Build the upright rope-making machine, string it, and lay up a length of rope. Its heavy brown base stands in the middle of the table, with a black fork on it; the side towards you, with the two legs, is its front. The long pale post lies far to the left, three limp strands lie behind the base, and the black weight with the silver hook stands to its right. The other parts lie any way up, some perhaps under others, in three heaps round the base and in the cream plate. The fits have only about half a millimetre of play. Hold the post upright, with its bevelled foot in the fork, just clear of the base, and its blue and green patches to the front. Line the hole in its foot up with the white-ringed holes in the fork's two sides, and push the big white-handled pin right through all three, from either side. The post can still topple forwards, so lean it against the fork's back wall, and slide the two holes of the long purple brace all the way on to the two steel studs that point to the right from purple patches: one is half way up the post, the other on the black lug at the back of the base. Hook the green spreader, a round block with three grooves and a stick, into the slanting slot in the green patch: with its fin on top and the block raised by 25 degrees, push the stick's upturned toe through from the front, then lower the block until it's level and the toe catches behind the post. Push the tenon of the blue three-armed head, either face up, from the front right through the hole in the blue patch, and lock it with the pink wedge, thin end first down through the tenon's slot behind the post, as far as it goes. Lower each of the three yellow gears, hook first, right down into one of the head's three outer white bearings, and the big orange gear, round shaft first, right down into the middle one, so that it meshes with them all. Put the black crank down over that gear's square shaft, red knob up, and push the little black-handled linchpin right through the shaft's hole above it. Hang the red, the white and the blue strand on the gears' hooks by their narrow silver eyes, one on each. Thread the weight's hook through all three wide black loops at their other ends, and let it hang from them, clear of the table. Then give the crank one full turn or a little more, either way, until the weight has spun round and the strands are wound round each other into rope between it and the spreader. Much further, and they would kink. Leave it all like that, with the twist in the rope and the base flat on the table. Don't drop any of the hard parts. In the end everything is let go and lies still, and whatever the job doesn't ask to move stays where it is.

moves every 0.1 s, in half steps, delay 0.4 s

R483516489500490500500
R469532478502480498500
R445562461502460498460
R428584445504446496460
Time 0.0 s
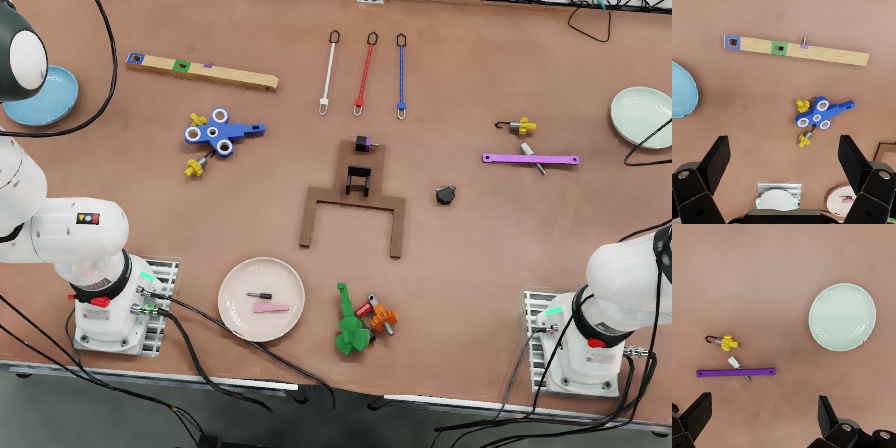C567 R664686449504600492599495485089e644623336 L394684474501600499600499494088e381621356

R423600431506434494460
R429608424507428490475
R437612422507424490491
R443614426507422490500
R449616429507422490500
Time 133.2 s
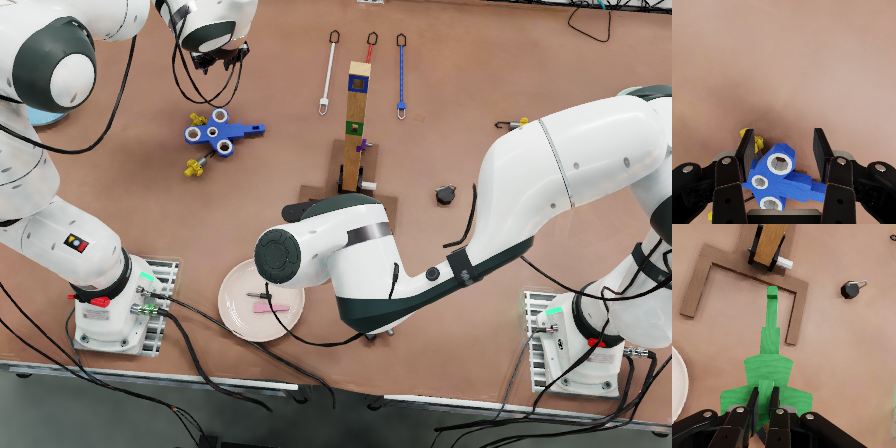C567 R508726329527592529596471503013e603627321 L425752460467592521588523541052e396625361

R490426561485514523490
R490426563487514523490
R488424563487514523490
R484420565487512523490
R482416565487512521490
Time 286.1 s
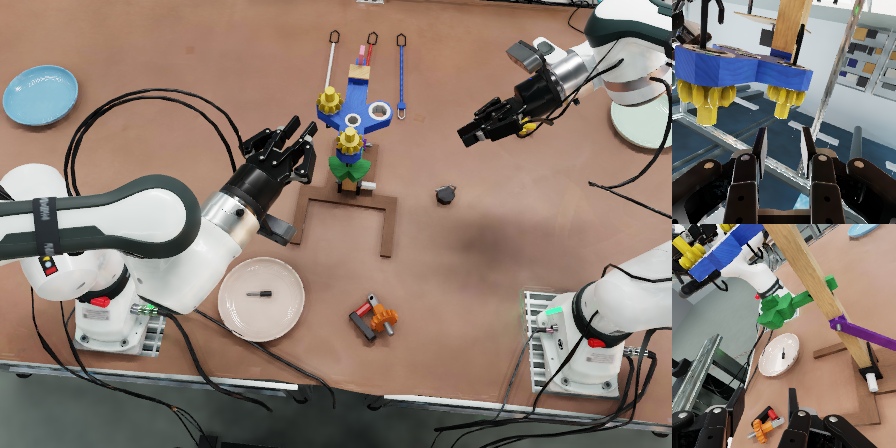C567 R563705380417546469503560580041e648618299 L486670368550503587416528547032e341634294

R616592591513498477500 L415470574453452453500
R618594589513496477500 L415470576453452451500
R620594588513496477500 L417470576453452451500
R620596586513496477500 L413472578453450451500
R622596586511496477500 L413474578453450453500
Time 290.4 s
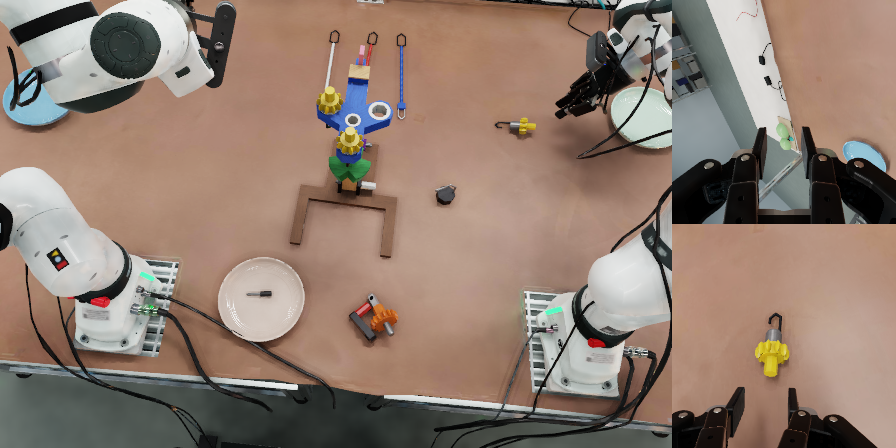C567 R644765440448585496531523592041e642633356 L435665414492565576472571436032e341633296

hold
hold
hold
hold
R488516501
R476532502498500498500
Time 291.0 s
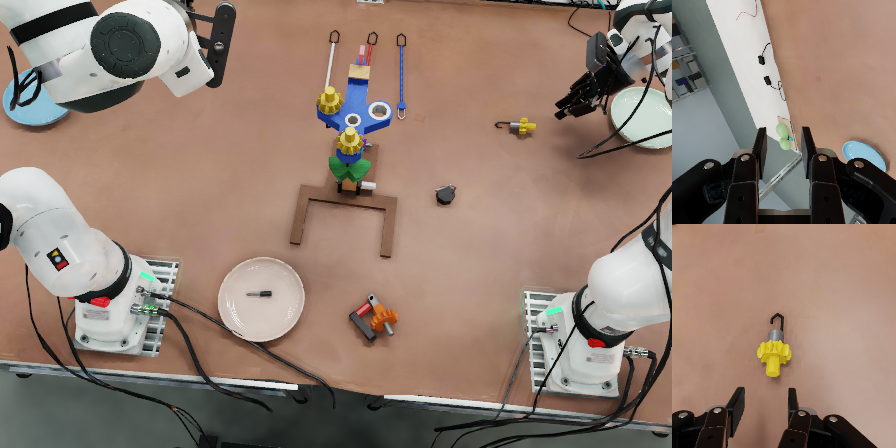C567 R644765439448585496531524592041e642633356 L435665414492565576472571436032e341633296

R466552500
R460564503
R468560506
R474560508
R481554509
R483550509
R487542509
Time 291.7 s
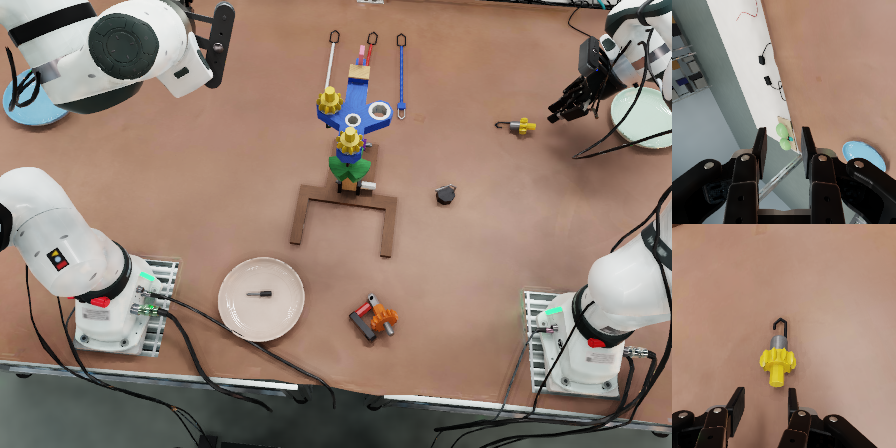C567 R640768438447585495532525592041e642634356 L435665414493565576472572436032e341634295

R489540509
R491536509
R491536509
R488538507
R488538507
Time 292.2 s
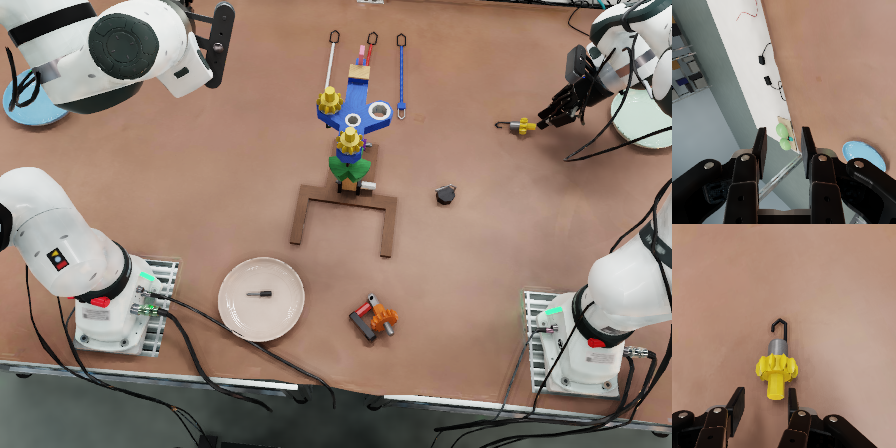C567 R636775438447585495533526591041e640636359 L435665414493565576472572436032e341634295

R488538507
R492532507
R494528506
R497524508
R497522508
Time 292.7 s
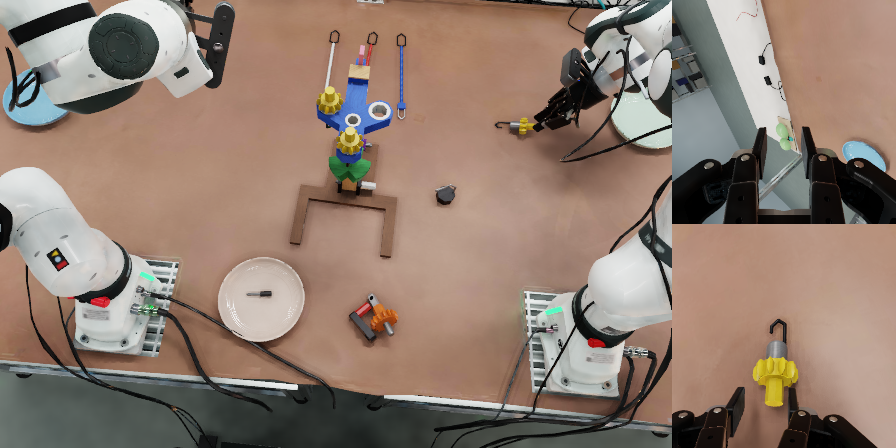C567 R634777438447585495533526591041e640637361 L435665414493565576472572436032e341634295

R499520508
R499520508
R498520506
R498516506
R499508508
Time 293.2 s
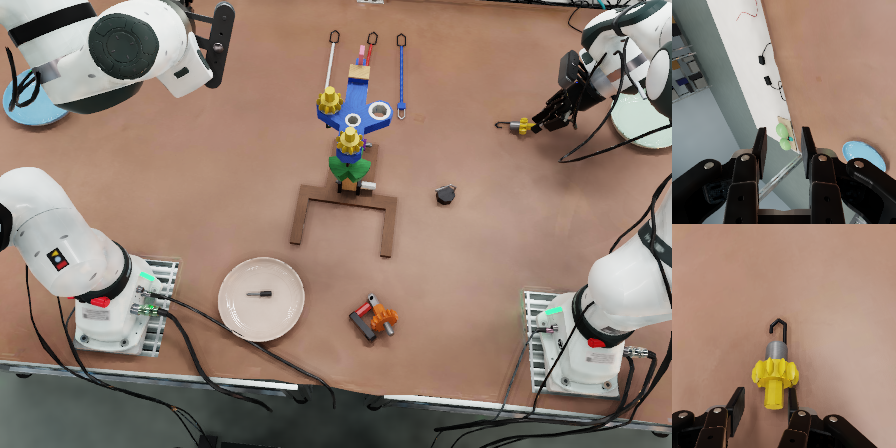C567 R634779438447585495533526591041e639638361 L435665414493565576472572436032e341634295

R501502508
R501496508
R500496504
R500496500
hold
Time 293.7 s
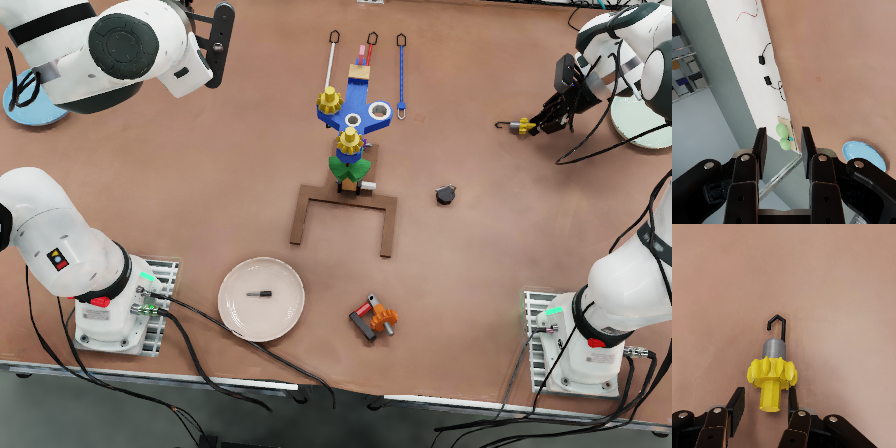C567 R633782438449586495531524592041e639639363 L435665414493565576472572436032e341634295

hold
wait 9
R502498498498502500460
R502498498498502500460
R500498500498502500462
R500498500500500500480
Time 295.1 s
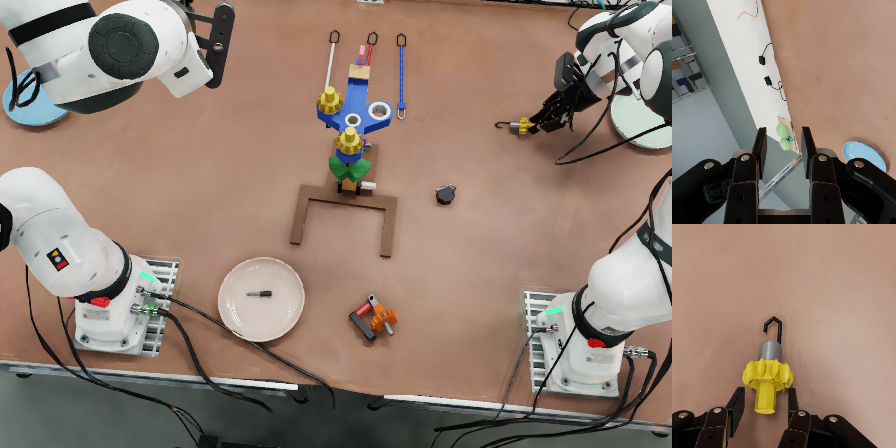C567 R633781439449586495531524592041e639639363 L435665414493565576472572436032e341634295

R500498500500500500484
R500498500500500500484
R500498500500500500484
hold
hold
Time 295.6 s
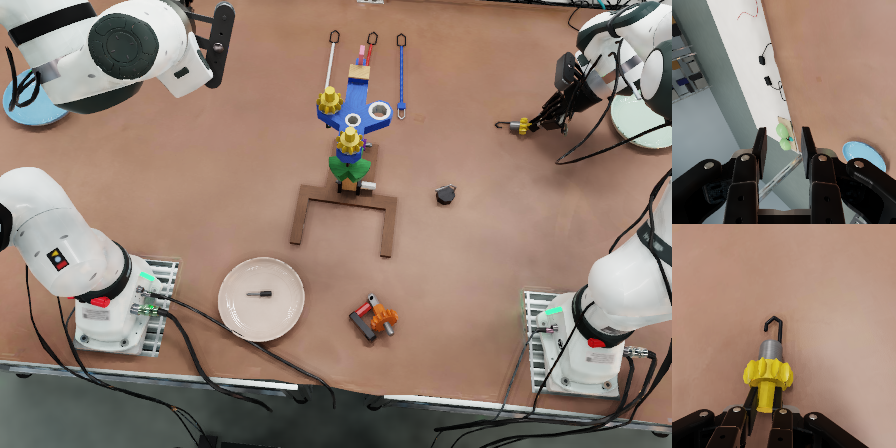C567 R633781439448585495531525592017e639639363 L435665414493565576472572436032e341634295

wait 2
R500484500
R500472500
R500452500
R502436498
R504428496
R505428492
R505450486498496494490
R505472484498496494490
R505490482498496494490
R505500482498496494490
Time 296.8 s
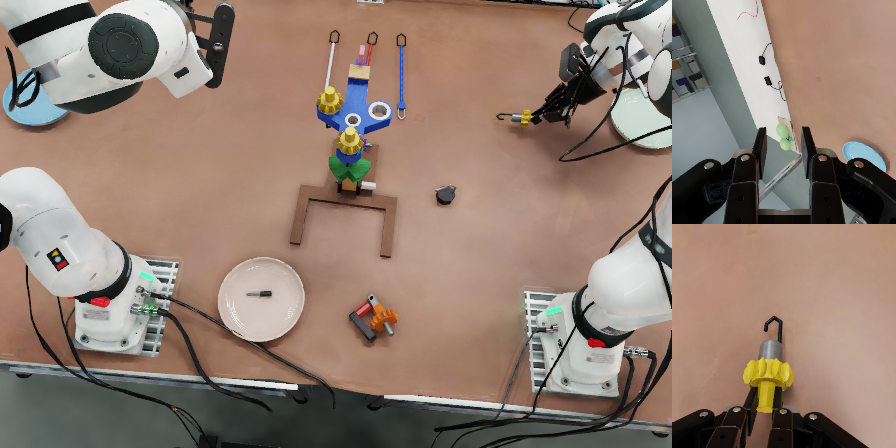C567 R633772441447584496532524591017e639636360 L435665414493565576472572436032e341634295

R505502484498496494490
R505502486498496494490
R505498490498496494490
R504496494
R502496498
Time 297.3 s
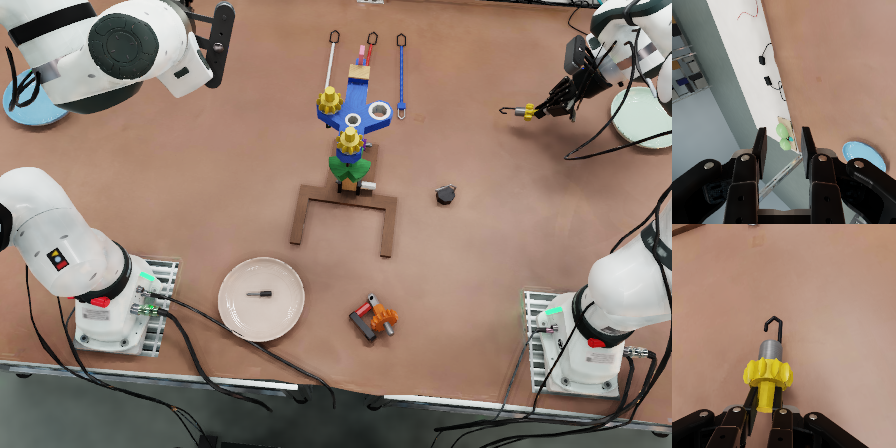C567 R633769440446584496533525591017e640634356 L435665414493565576472572436032e341634295

hold
hold
hold
hold
hold
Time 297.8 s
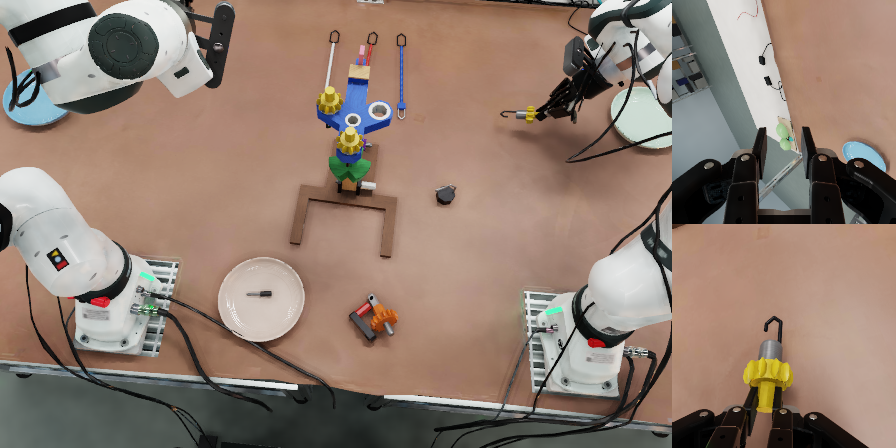C567 R633768439449586494531525592017e639633356 L435665414493565576472572436032e341634295

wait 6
R487484489506492498490
R476464475512484495490
R455430455521470491490
R438400438529458488490
R425376425535450488490
R418364417537448490490
R420362413539448489490
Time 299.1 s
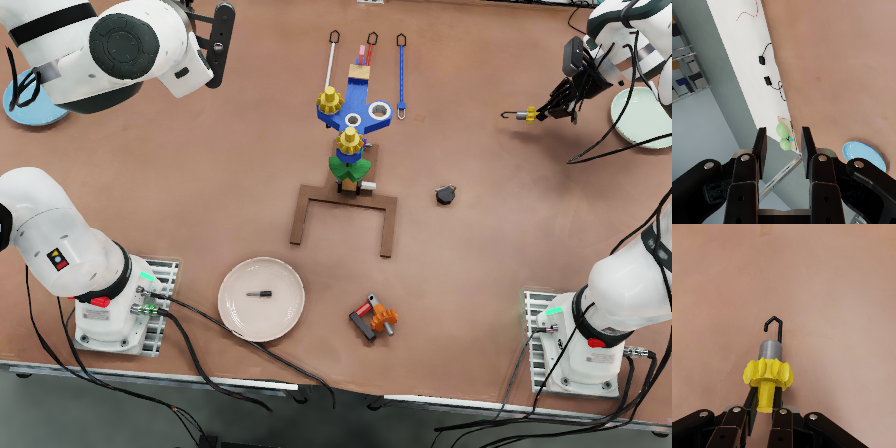C567 R632767437452588494527521594017e639630350 L435665414493565576472572436032e341634295

R424366413539446489490
R428372416539446487490
R429376420539446485490
R429378424539446485490
R427378429539446485490
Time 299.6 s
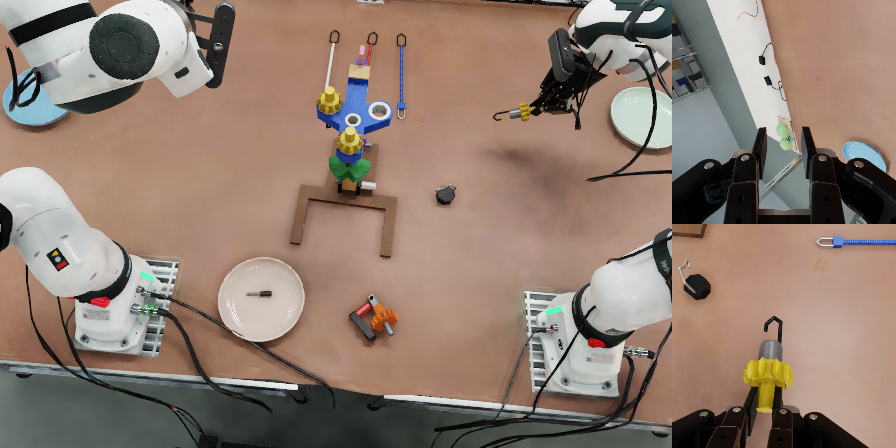C567 R618744426462593499497500600017e641620325 L435665414493565576472572436032e341634295

R427378431539446485490
R427378429539446485490
R427378429537444484490
R427378429535444484490
R425378431535442484490
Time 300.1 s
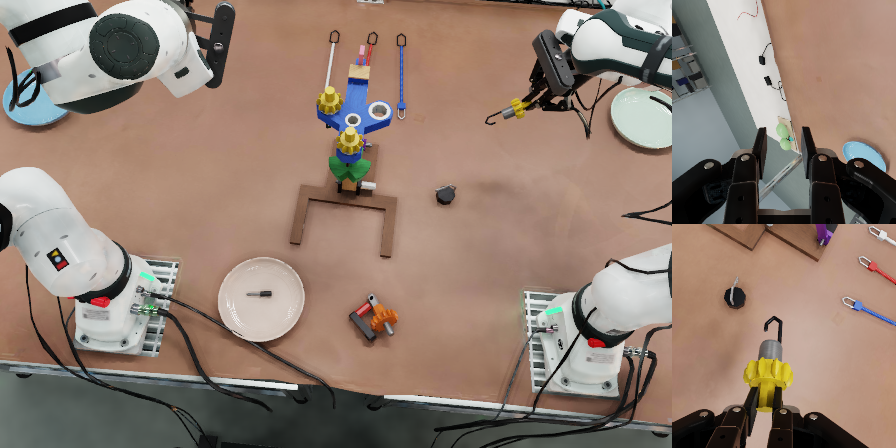C567 R604722414471595510464479591017e647619297 L435665414493565576472572436032e341634295

R424380433535442482490
R422380437537442482490
R420378439537442480490
R414378441537442480490
R412378444535442480490
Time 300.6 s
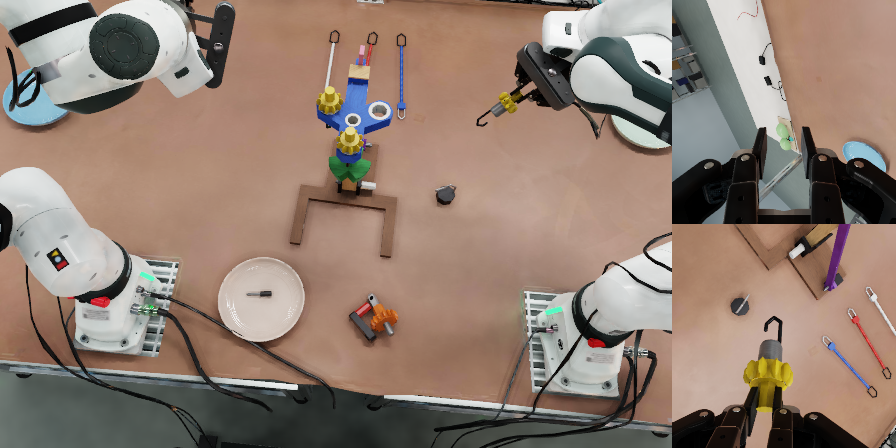C567 R589700402475594523434466567017e653624277 L435665414493565576472572436032e341634295

R408380446535442480490e530510496
R405382450535440478490e525502508
R401384450535440478490
R395388453535440478490
R389392455537440476490
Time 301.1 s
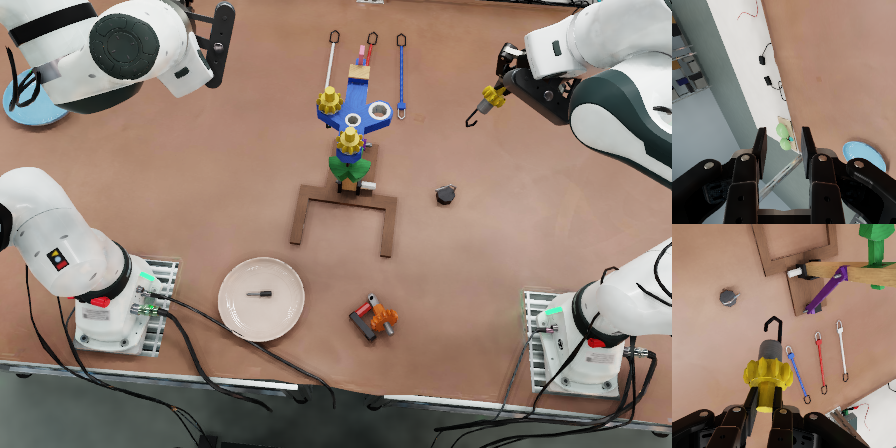C567 R573679391475589538412463530017e660630269 L435665414493565576472572436032e341634295

R383396459537440476490
R372406466537438476490
R360412475537438476490
R345428486537438476490
R335440493537438476490
